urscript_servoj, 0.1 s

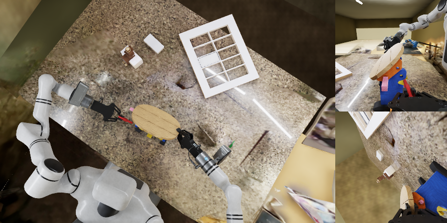R joints 12 63 -119 -100 -31 -40 217, 340 -87 154, 34 89 -31, -66 -1 -75, 11. L joints -14 -87 78 61 64 106 277, 272 166 126, 6 -96 -27, -100 -6 0, 14. Camera 292 -54 1163, 10 5 -99, 48 -88 1
servoj([0.2110, 1.0923, -2.0733, -1.7400, -0.5405, -0.6999, 3.7810]) # right
rq_move(210) # right
servoj([-0.2490, -1.5213, 1.3547, 1.0590, 1.1110, 1.8475, 4.8346]) # left
rq_move(199) # left

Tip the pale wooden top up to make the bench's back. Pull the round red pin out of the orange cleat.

servoj([0.3486, 1.0266, -2.1408, -1.6677, -0.4996, -0.7588, 3.9525]) # right
rq_move(255) # right
rq_move(255) # left
